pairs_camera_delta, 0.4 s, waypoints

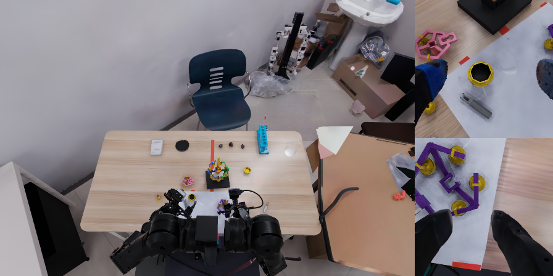R 125 343 1176, -4 19 98, 99 -12 7, 30. L -90 283 1160, 57 -29 77, 76 54 -36, 80. Camera 1249, -2 -53 -85

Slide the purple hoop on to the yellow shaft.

R: position x=+0 y=+10 z=+29 rotation rx=+0.4 ry=-0.4 rz=+0.6 grip=+1 | L: position x=+0 y=+0 z=+0 rotation rx=+0.0 ry=+0.0 rz=-0.1 grip=+1
